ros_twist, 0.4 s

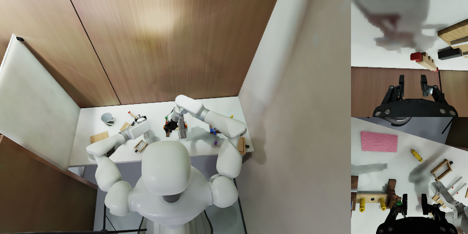R 431 0 202, -13 36 -93, -26 89 38, 25. L 636 221 64, 67 21 -71, -29 96 2, 29. Camera -136 -29 1298, 52 -2 -85, -7 -100 -3

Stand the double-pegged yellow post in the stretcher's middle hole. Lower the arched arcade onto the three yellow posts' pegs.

right_twist: {linear: {x: -0.048, y: 0.066, z: -0.056}, angular: {x: -0.11, y: -0.41, z: 0.61}}
right_gripper: {position: 0.025}
left_twist: {linear: {x: 0.035, y: 0.059, z: -0.007}, angular: {x: -0.03, y: -0.03, z: 0.72}}
left_gripper: {position: 0.030}
